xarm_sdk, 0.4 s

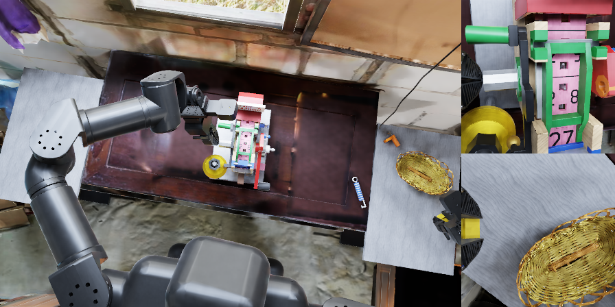R 306 -628 80, 25 4 -97, 67 -73 14, 21. L 415 88 147, -24 -35 -91, -97 5 24, 0. Camera 148 -8 1376, 19 3 -98, 16 -99 0
right.set_servo_cartesian([306.0, -627.8, 80.4, 171.9, -12.0, 44.0])
right.set_gripper_position(193)
left.set_servo_cartesian([414.8, 87.7, 146.8, 165.0, -20.2, -87.5])
left.set_gripper_position(0)

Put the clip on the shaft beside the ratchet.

right.set_servo_cartesian([300.9, -620.0, 72.3, 172.5, -37.6, 34.4])
right.set_gripper_position(0)
left.set_servo_cartesian([414.9, 87.7, 146.7, 164.9, -20.2, -87.4])
